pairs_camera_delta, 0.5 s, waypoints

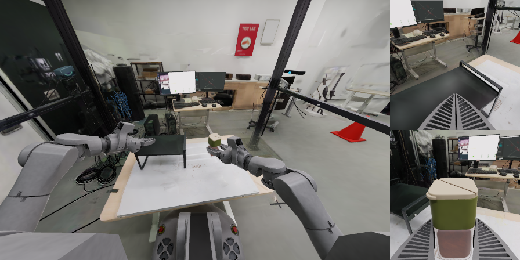R 112 102 675, -45 -12 89, 88 -25 41, 73. L -245 62 658, 45 2 89, 85 29 -44, 0. Base. Camera 673, 0 -84 -55

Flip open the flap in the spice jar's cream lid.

R: position x=-129 y=-39 z=+15 rotation rx=-0.2 ry=-5.7 rz=-3.8 grip=-41 | L: position x=+0 y=+0 z=+0 | base forward=+0 left=+0 turn_left=+0.0
